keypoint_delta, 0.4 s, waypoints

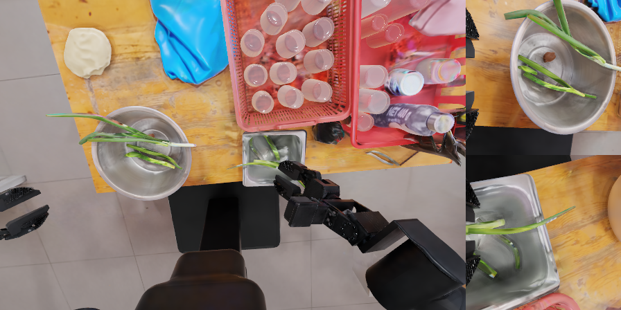R 125 592 -248, -46 88 6, 23 6 97, 18. L -476 515 -290, 59 79 17, 26 1 -96, 32. Camera 738, -1 95 -31, 100 1 0

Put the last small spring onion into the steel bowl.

R476550504496498495500499504 L500500500501500495499500504
